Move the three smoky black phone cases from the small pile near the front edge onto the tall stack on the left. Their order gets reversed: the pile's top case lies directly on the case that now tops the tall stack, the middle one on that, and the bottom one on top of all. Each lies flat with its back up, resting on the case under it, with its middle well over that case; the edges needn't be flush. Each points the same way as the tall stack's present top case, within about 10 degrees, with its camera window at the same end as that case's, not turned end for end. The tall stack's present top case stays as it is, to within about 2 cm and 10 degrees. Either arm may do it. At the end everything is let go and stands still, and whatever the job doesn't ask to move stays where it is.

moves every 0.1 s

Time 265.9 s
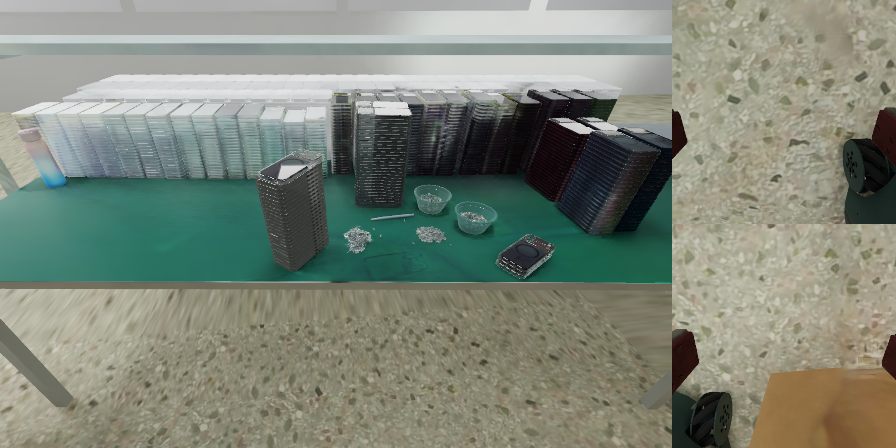C535 R603724255501597524600500496086e608622171 L397725236499597523600501498086e392615157 E500535

R501500500e502500500 B500500499
R505501496500500500500e506498498 L500500495
R510500496501501500500e512496496 L500500495
R515500496502502500500e518494495 L500501497
R519499494503501501500e524491493 L500501497
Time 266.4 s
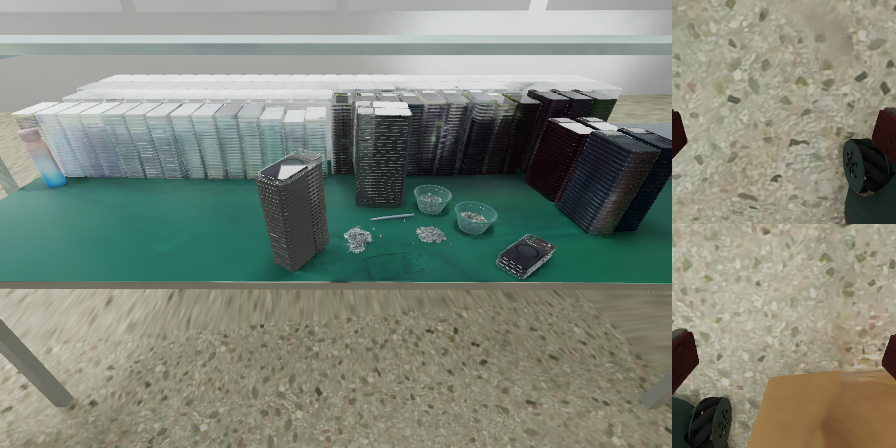C535 R607723256500596528600501494086e614620170 L397725236499597523600501498086e392615157 E500535

R523498492503501501500e530488492 L500500497
R525497491503502502500e535485493 L500500497
R526495489503502503500e539481493 L500500497
R527494485502502504500e543476494 L500500497
R527492481501502505500e545471495 L500500497
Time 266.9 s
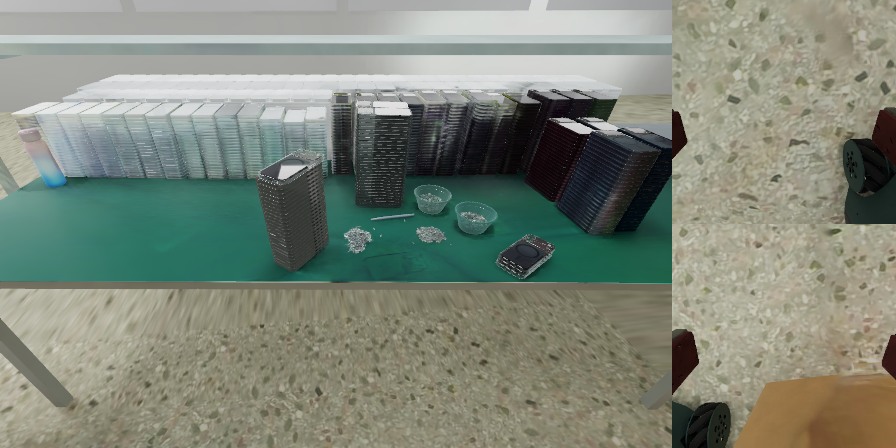C535 R618720252496594534599508490086e632612167 L397725236499597523600501498086e392615157 E500535

R527490477500502506500e547466497 L500500497
R527488473499502506500e548461500 L500501497
R527486468497503507500e548456503
R527484463495504508500e546451507
R528481460493505509500e544447512
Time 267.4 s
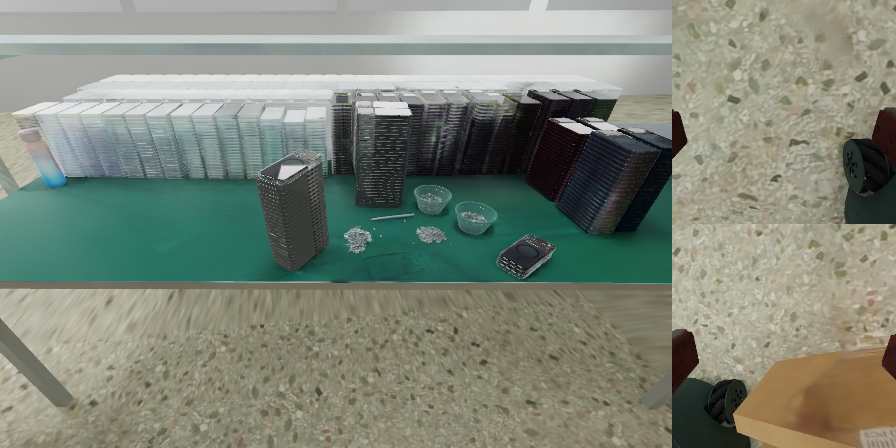C535 R631712237483593531595524481086e658588169 L397725236499597523600501498086e392615157 E500535

R529478456491506509500e541443517
R531474454490508509500e537440522
R533469453488509508500e532438528
R536465453486510507500e526438533
R538461456486512505500e520438539
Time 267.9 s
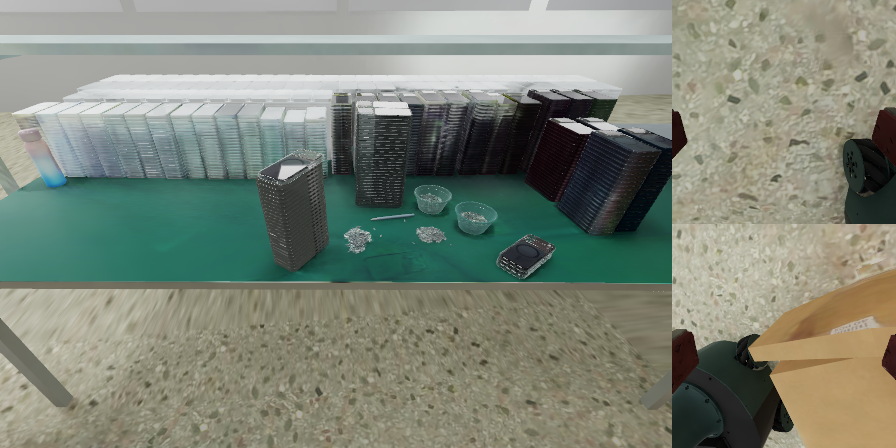C535 R646696214471594516584534458086e675557183 L397725236499597523600501498086e392615157 E500535

R540456460485515503500e513440543
R541452465484516502500e506442547
R542450471485515500500e500446551
R544447481487517498500e493450553
R543445488487518497500e487455556
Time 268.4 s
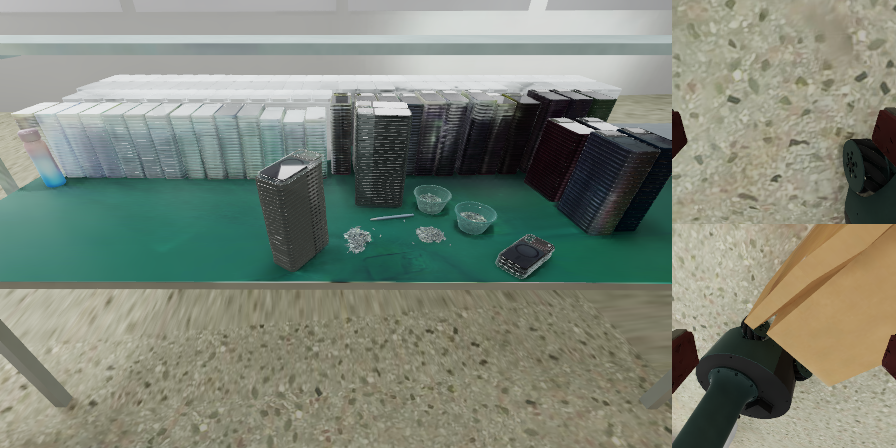C535 R666669199471596501564520426086e676529209 L397725236499597523600501498086e392615157 E500535

R541445495488517495500e482460556
R539445504490516493500e477466555
R537446512492516492500e473471554
R534448519494514492500e470477551
R530450524496513492500e468482548
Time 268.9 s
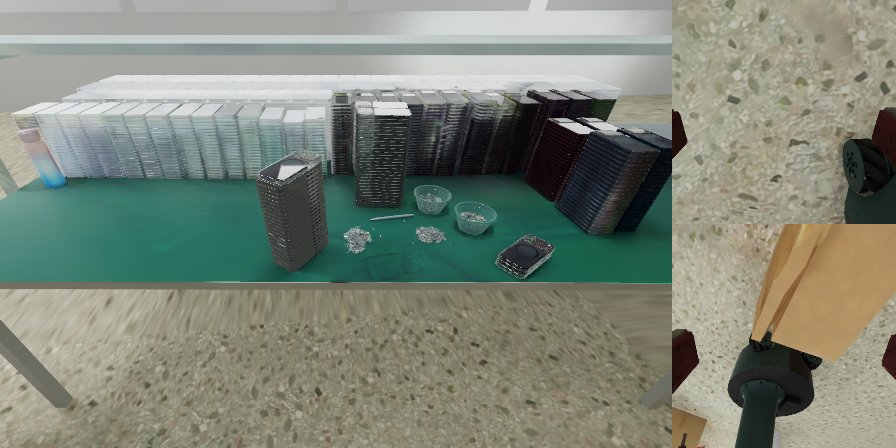C535 R685641204481598494538502407086e663512236 L397725236499597523600501498086e392615157 E500535

R526453528498512491500e466487545
R522457532499510491500e466490541
R517461534500508492500e467494536
R513465534501507493500e468497531
R509470532502506494500e471499527
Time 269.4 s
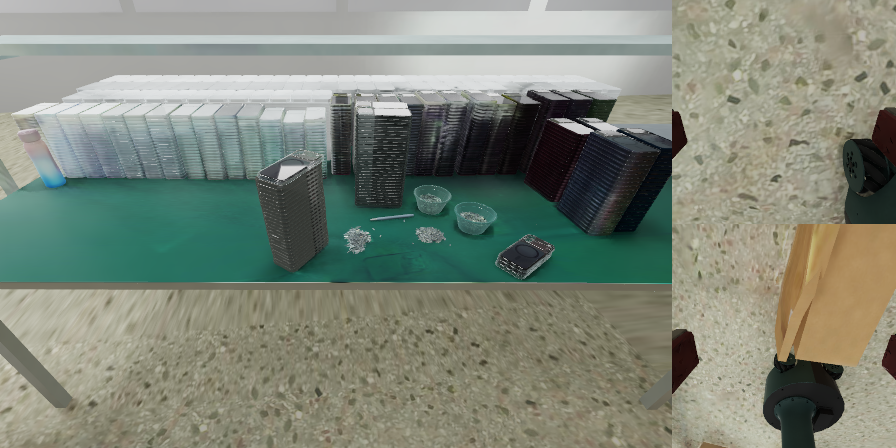C535 R694620221494600497519498402086e646508256 L397725236499597523600501498086e392615157 E500535

R506474530502504495500e474500522
R504479526501503496500e478501518
R502484522501502497500e482501514
R501489516501501498500e488502509
R501494509e493501505
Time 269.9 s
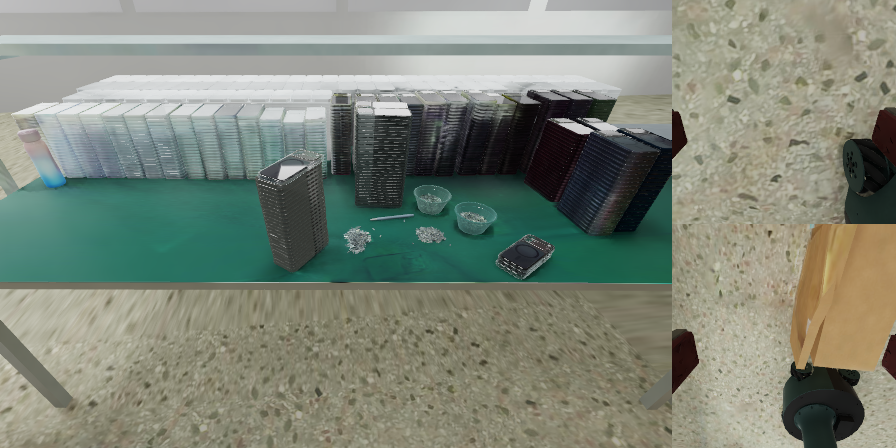C535 R695611232500600500513500401086e637508263 L397725236499597523600501498086e392615157 E500535

R501498503e498501502
hold
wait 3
B505500504
B510501508
B515501512
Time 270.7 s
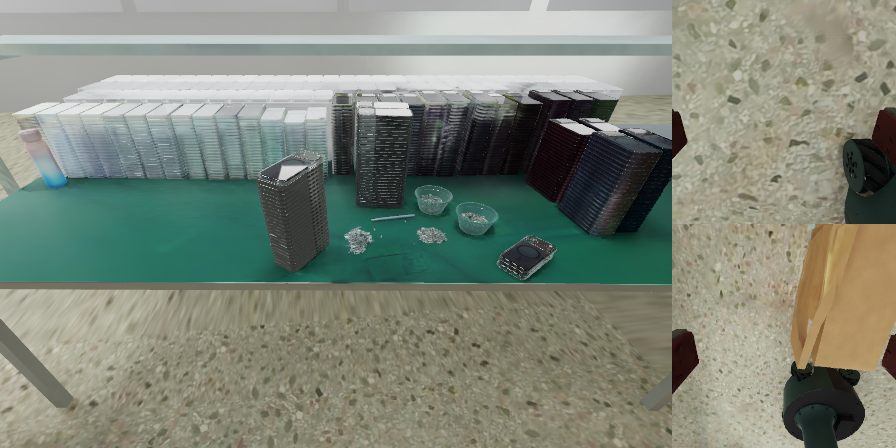C535 R695610234500600500513500401086e636508265 L397725236499597523600501498086e392615158 E500535

B518501513
B519501515
B519501515
B519501515
B519501515
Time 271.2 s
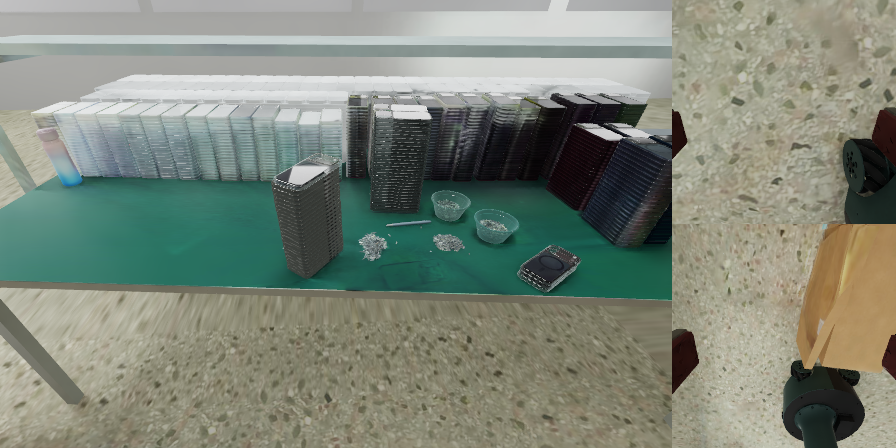C535 R699611232500600500513500401086e640509263 L401726236499597523600501498086e396616157 E500535

B518501515
B518501515
B518502515
B518502515
B519502515
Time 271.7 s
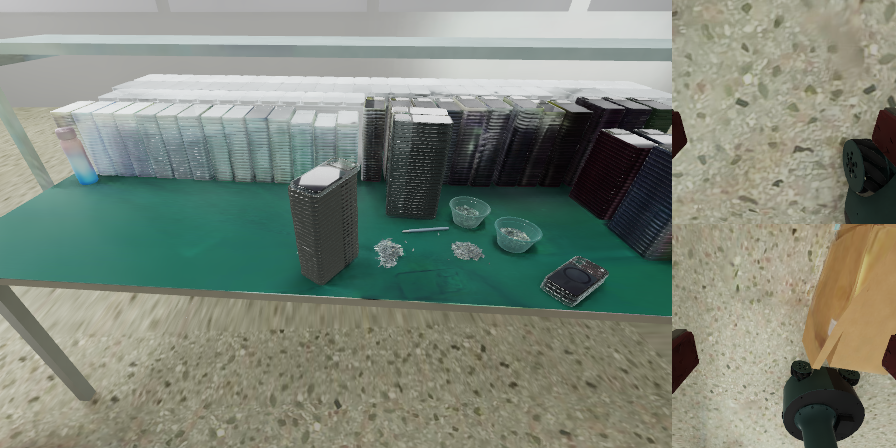C535 R694612233500600500513500401086e635510264 L396727236499597523600501498086e391617157 E500535

B519501514
B519501514
B519501514
B519501515
B519501515
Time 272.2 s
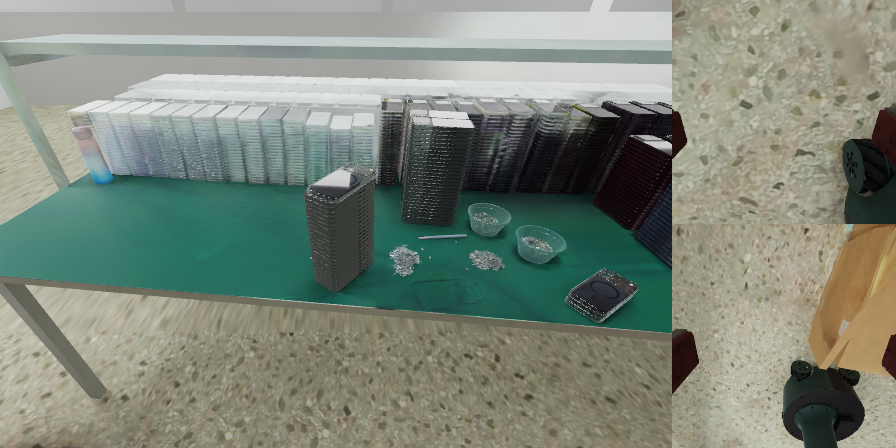C535 R696610237500600500515500401086e637507267 L399725235499597523600501500086e395615156 E500535

B519501515
B518502515
B518502515
B518502515
B519501515
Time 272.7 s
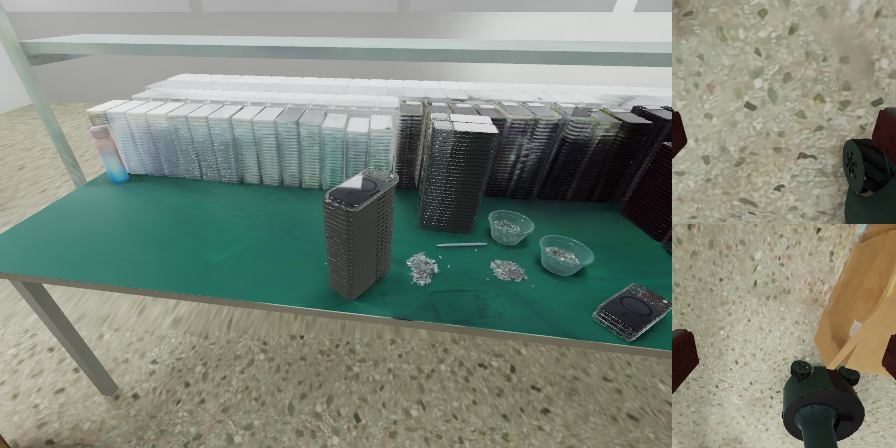C534 R694611233500600500513500401086e635509264 L397726236499597523600501498086e392616158 E500535

B519501515
B519501515
B519501515
B519501515
B519501515
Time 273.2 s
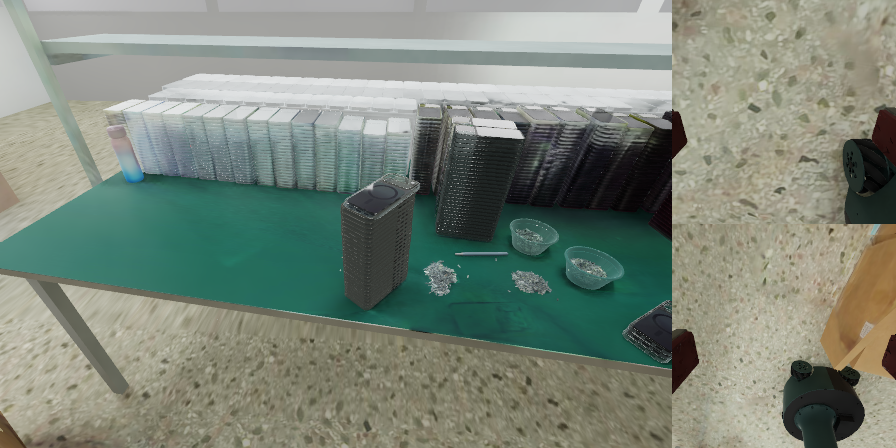C535 R698609230500600500512500401086e639506261 L400723235499597523600501497086e395613156 E500535

B519501514
B518502514
B518502514
B518502515
B519501515
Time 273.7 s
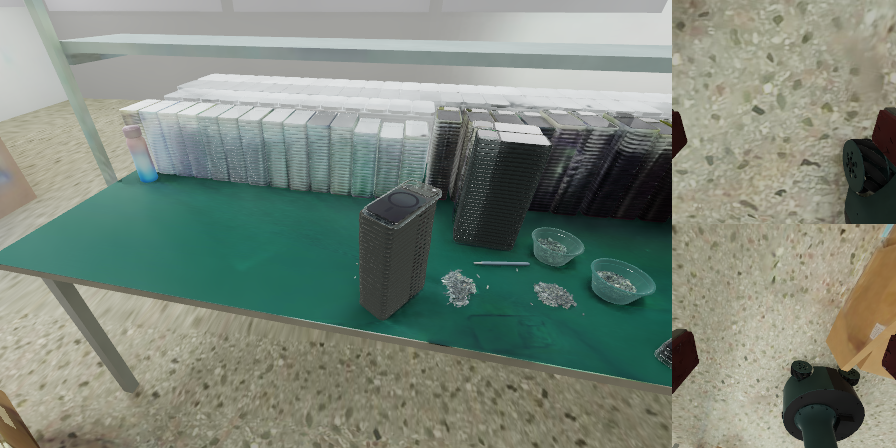C535 R695608231500600500514500401086e636506262 L397723232499597523600501499086e393613153 E500535

B519501515
B519501515
B519501515
B519501515
B519501515
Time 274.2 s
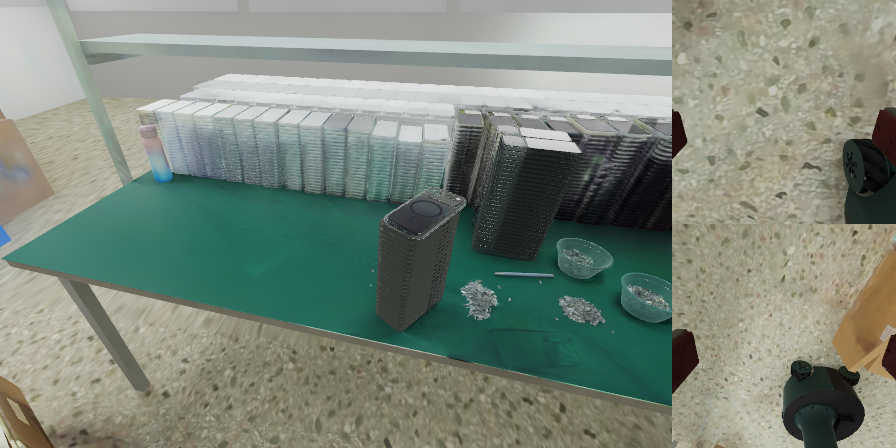C535 R696613234500600500514500401086e637510265 L398728235499597523600501499086e394618156 E500535

B519501515
B519501515
B518501515
B518501514
B518502514
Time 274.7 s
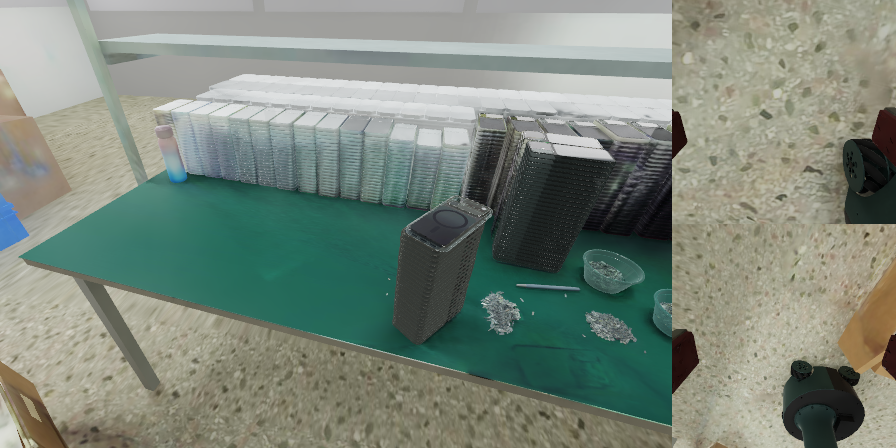C535 R695614235500600500514500401086e635512265 L397729236499597523600501499086e393619157 E500535

B519502515
B519502515
B519501515
B519501515
B519501515
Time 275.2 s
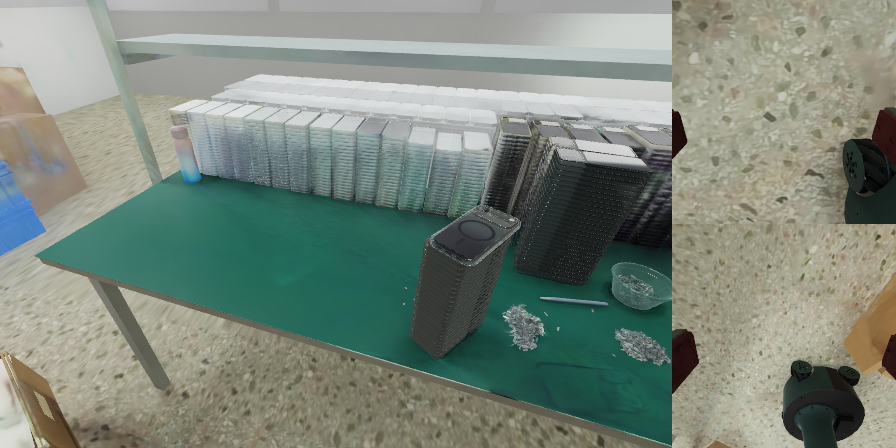C535 R694610233500600500513500401086e635508265 L396725238499597523600501498086e391615159 E500535

B519501515
B519501515
B519501515
B519501515
B519501515
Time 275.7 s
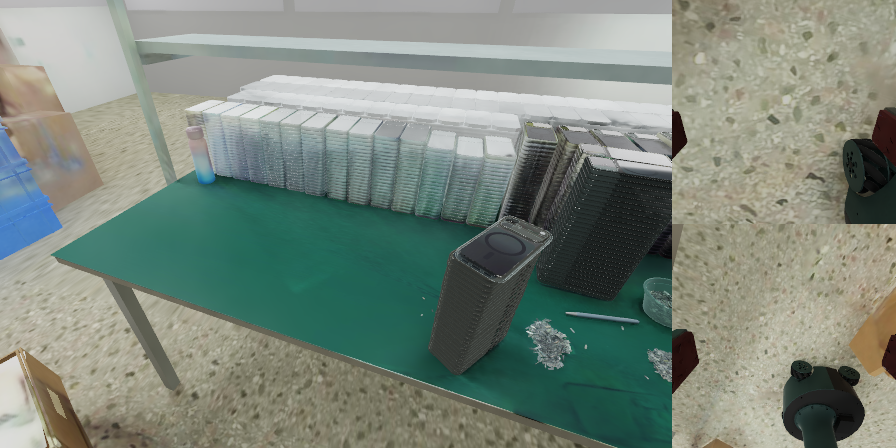C535 R698612235500600500514500401086e638510266 L400727236499597523600501499086e396617157 E500535

B519501514
B519501514
B519501514
B519501515
B519501515
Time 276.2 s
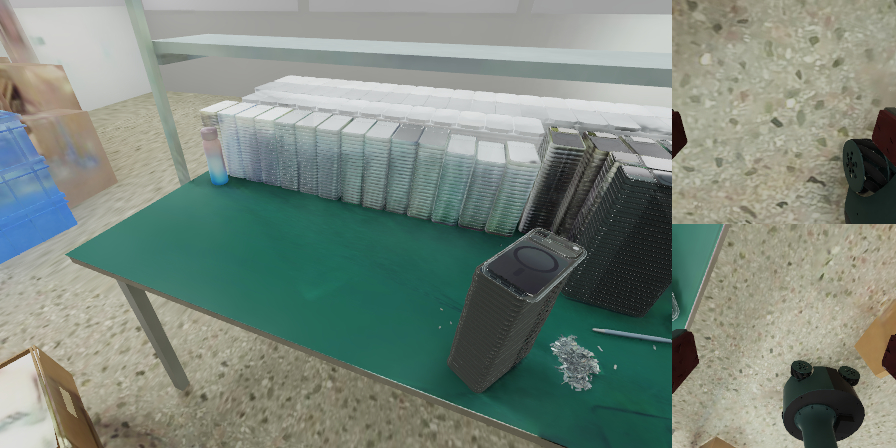C535 R694614231500600500512500401086e635512263 L396729238499597523600501497086e390619159 E500535

B518501515
B518501515
B518501515
B519501515
B519501515
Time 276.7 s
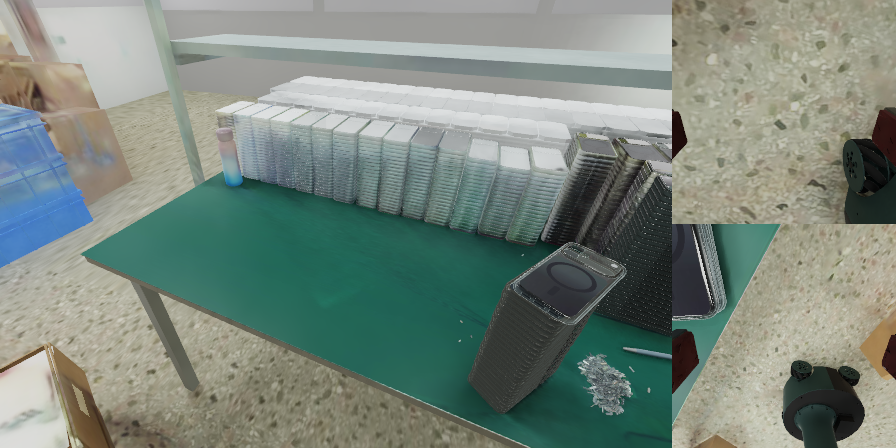C535 R694612236500600500514500401086e635510266 L397727236499597523600501499086e393617157 E500535

B519501515
B519501515
B519501515
B519501514
B519501514
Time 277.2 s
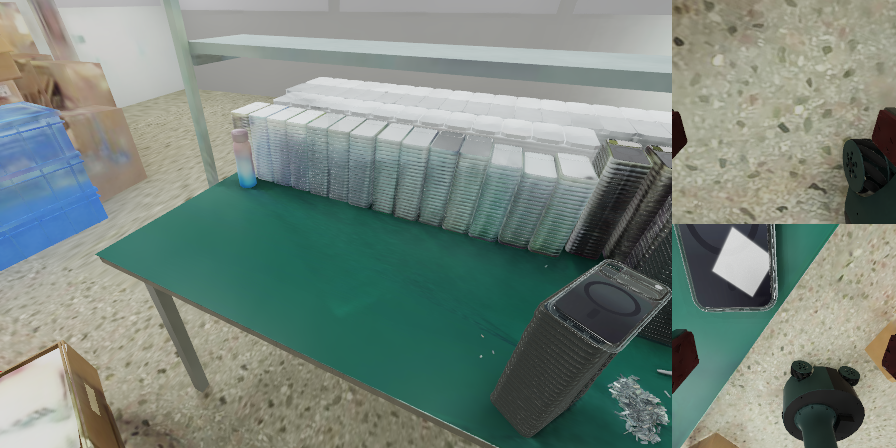C535 R694610232500600500512500401086e636508263 L397725237499597523600501497086e391615158 E500535

B514501510
B509501507
hold
hold
hold
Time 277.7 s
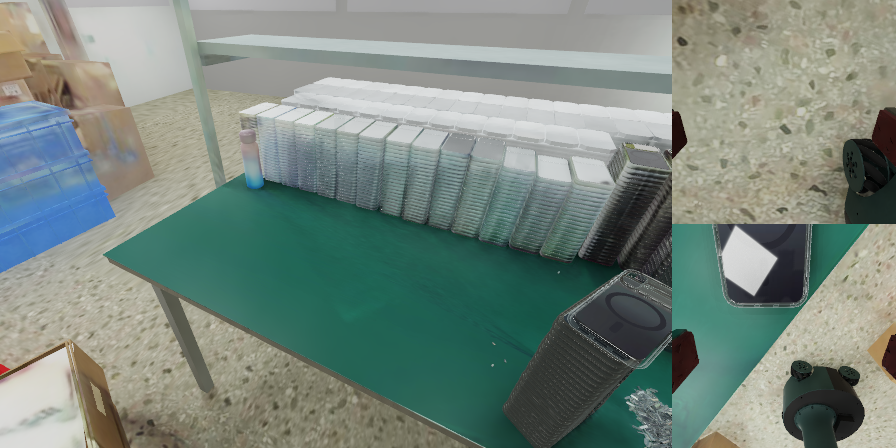C535 R695610231500600500513500401086e636508263 L397725236499597523600501498086e392615157 E496537

hold
hold
E199583
E199583
E241541
E311506
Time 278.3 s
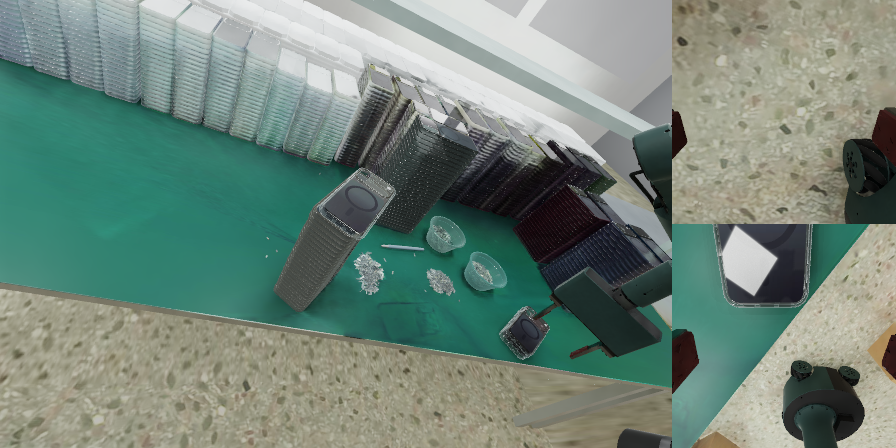C540 R676605332500600500562500422086e610503329 L419720182487597520587501550086e456610112 E461551

E383500
E454500
E492500
hold
hold
R502501506
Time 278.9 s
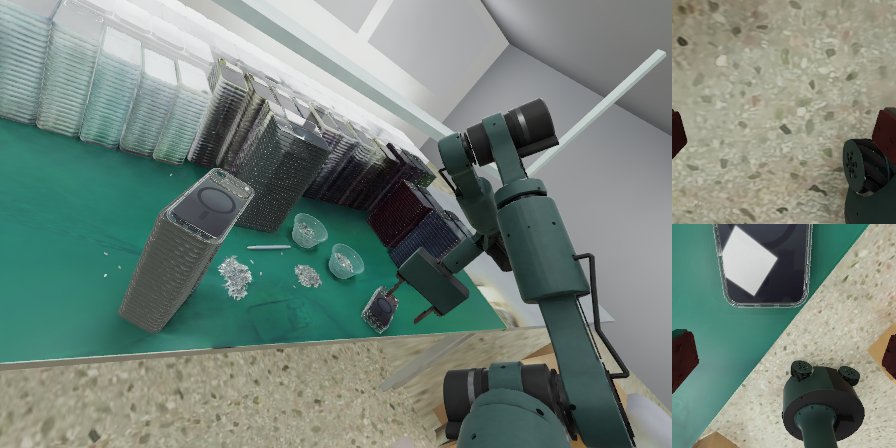C528 R622609392500600500587500451086e563507363 L441724155481597513561501579086e502614104 E440552

R504501512
R507503524
R510505533
R511513535
R511520535
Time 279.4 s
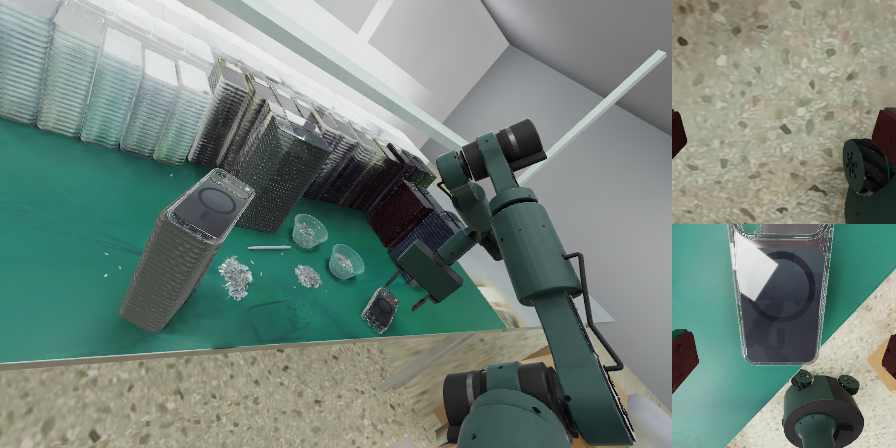C528 R627613407501600500587500452086e569513368 L441724155481597513561501579086e502614104 E440551

R507524523
R504527510
R501521503
R501514500
R500507500
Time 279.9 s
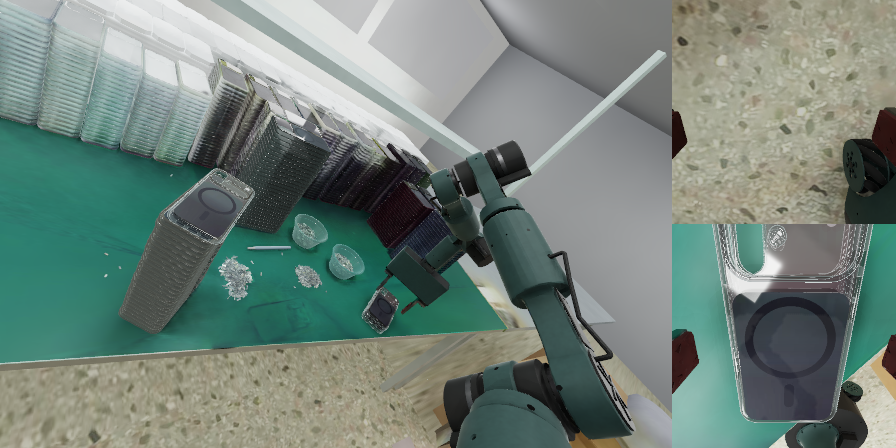C528 R628623411500600500587500452086e574521372 L441724155481597513561501579086e502614104 E440551

hold
hold
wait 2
R500503500501500500500
R500506500
R500508500
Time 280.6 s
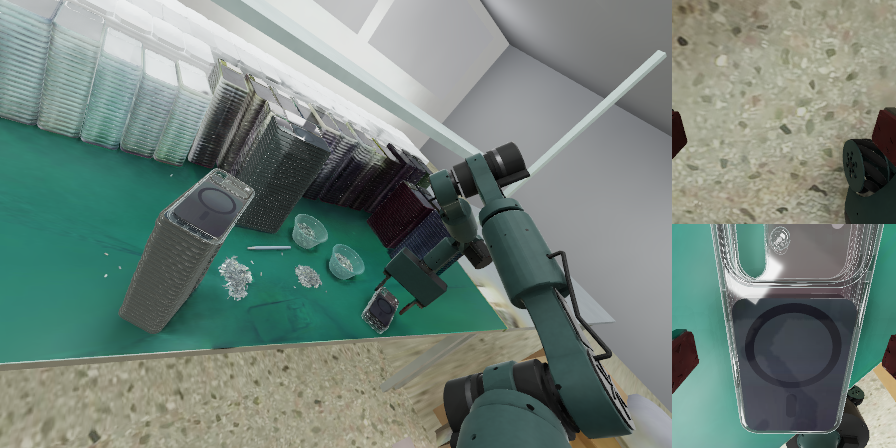C528 R628625412500600501587500452086e574521372 L441724155481597513561501579086e502614104 E440551

R501509500
R501509500
R500509500
R500507500
R500506500
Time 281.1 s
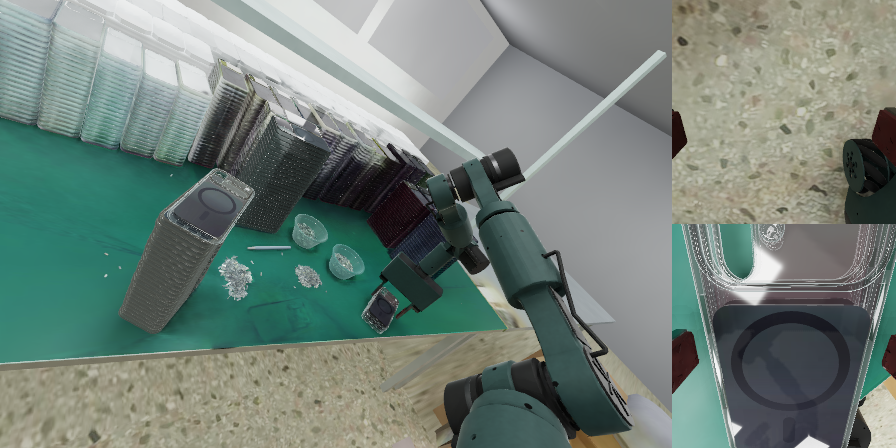C528 R628629412500600501587500451086e575524373 L441724155481597513561501579086e502614104 E440551

R500503500500501501460
R500501500500501501460
R500500500500500500460
R500500500500500500460
R499500500500500500460
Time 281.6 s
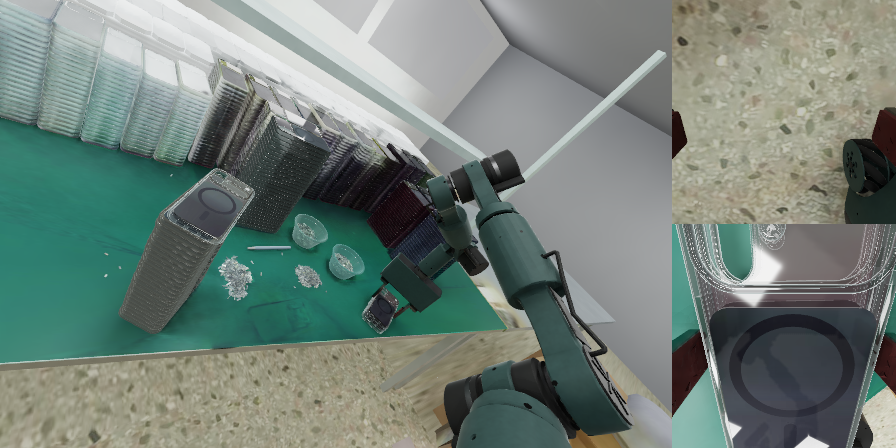C528 R628630412499600501587501451075e575523373 L441724155481597513561501579086e502614104 E440551

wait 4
R500493500
R500486500
R499474499
R497465499
R486455495
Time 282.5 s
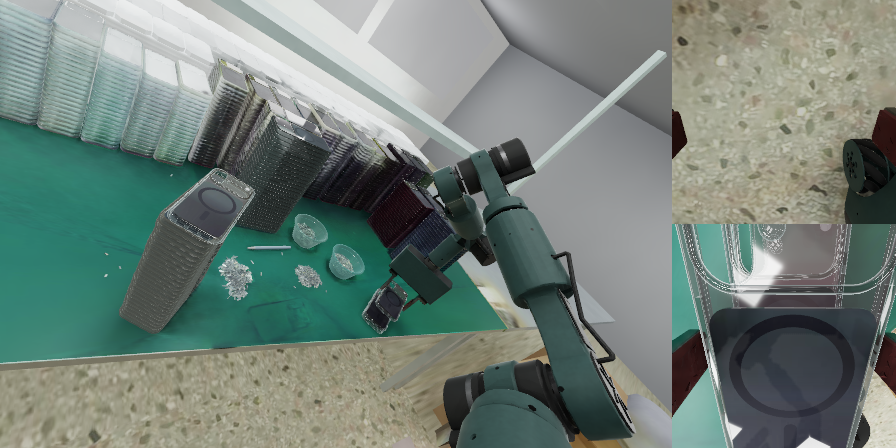C528 R627618411500600501587501451075e572518370 L441724155481597513561501579086e502614104 E440552

R476449491501498500490
R462453486501496500490
R453460480500495500490
R447463478500494500490
R446465478500494500490
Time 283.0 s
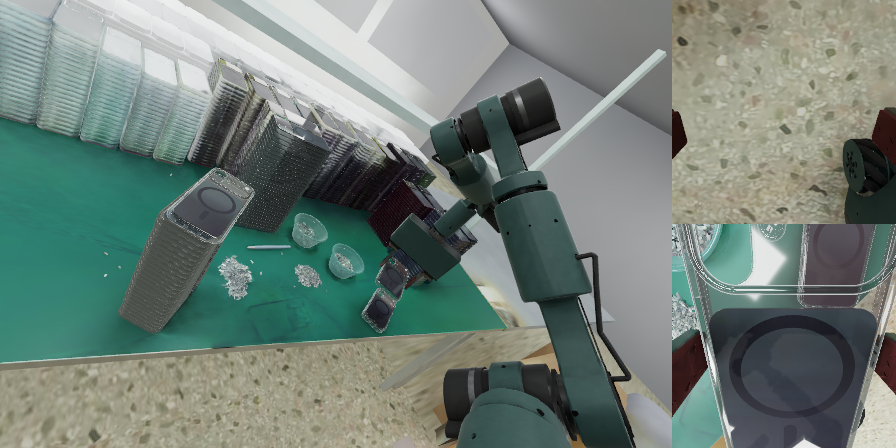C528 R605596401500600501590501457075e552503355 L441724155481597513561501579086e502614104 E440552

R446466478500493500490
R447466478500493500490
R447466477500492500490
R447466477501492500490
R447466477501492500490
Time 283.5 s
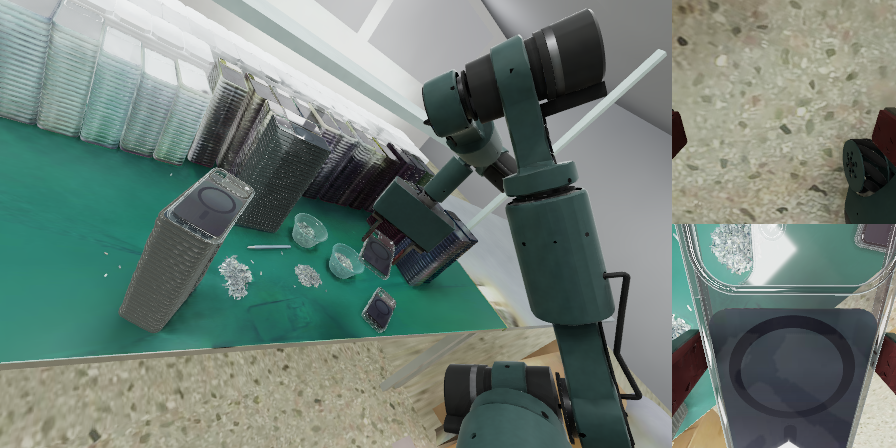C528 R577578389500600501595501469075e534495331 L441724155481597513561501579086e502614104 E440552

R447466477500492500490
R447466477500492500490
R447466477500492500490
R445470476500493500490
R444475475500493500490
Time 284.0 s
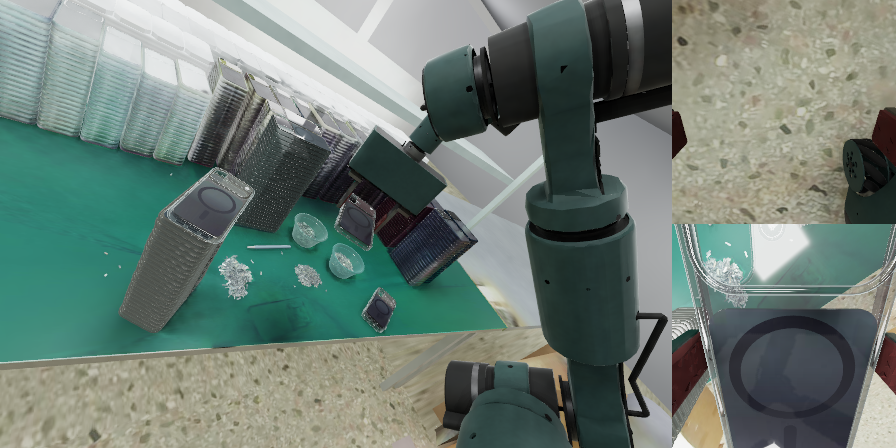C528 R549561377499600501598501481075e525494308 L441724155481597513561501579086e502614104 E440552

R442481474500493500490
R441486474500494500490
R440492473500495500490
R440497473500497500490
R442500473
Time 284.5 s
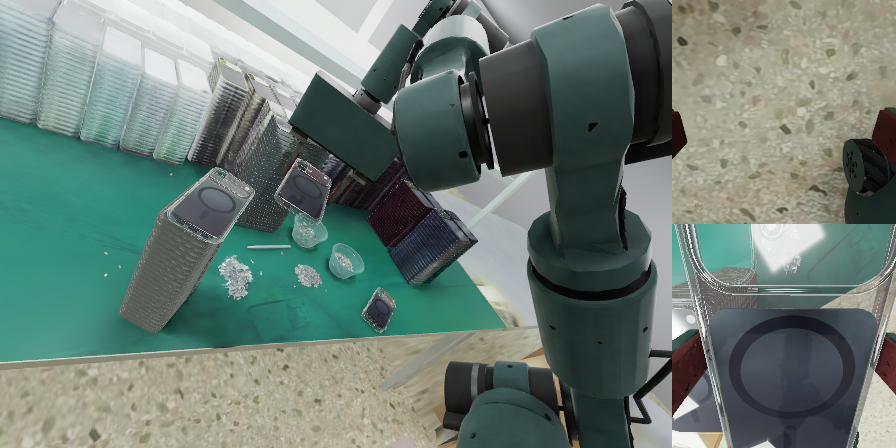C528 R518556364499600501599501488075e520499292 L441724155481597513561501579086e502614104 E440552

R443502474
R451506478
R458509480
R471515486
R481521491
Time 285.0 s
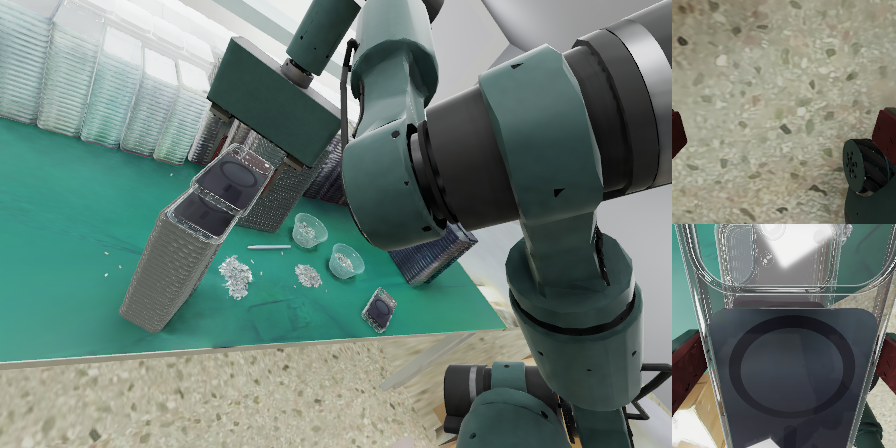C528 R496560354499600501599501489075e517505285 L441724155481597513561501579086e502614104 E440552

R491519495
R497514498
R499507499
hold
hold
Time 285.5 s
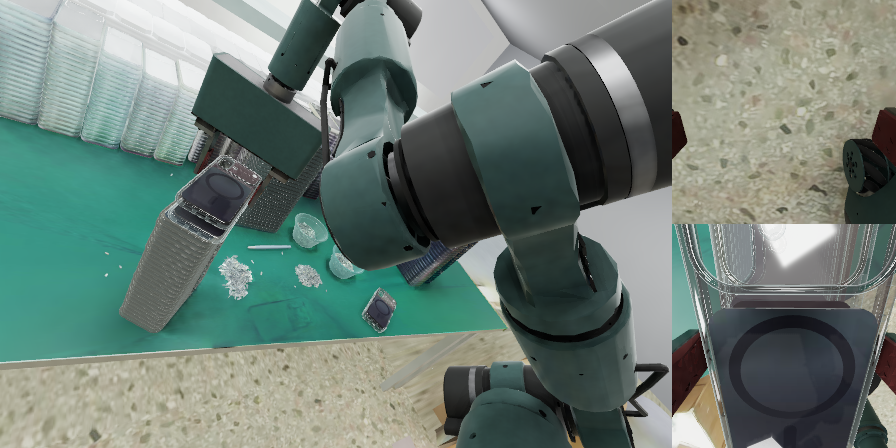C528 R495565353499600500599501489074e516508284 L441724155481597513561501579086e502614104 E440552

hold
R500501500
R500502499
R500502499
R500502499
R500502499
R500502499
